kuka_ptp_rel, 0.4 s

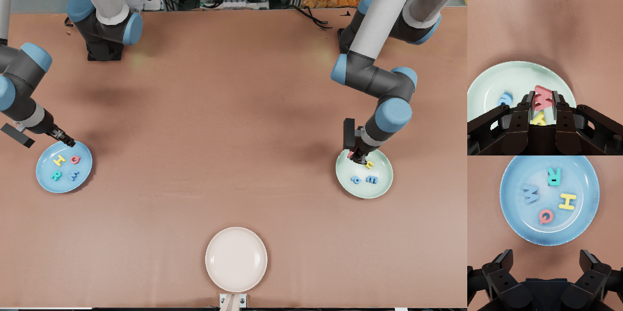R joints -199 -86 119 -123 -90 12, 476 -549 142, 0 0 -100, -52 -85 0, 85. L joints -206 -74 117 -132 -90 71, 513 425 79, 0 0 -100, -99 13 0, 21. Camera 868 39 1048, -34 -2 -94, 0 100 -2

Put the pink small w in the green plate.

R: GRIP(85.0)
L: PTP_REL {A1 1.69, A2 2.47, A3 -0.57, A4 -1.90, A5 0.00, A6 1.70}
L: GRIP(0.0)
